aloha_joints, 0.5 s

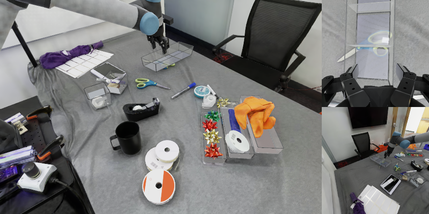R joints -186 -45 72 -127 -80 -16, 808 90 131, 19 16 -97, 19 -97 -12, 69. Camera 265 -725 609, 40 62 -68, 81 -58 -5
[-3.251, -0.781, 1.254, -2.221, -1.392, -0.272, 0.81]

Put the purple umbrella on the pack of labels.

[-3.246, -0.805, 1.273, -2.229, -1.390, -0.266, 1.00]
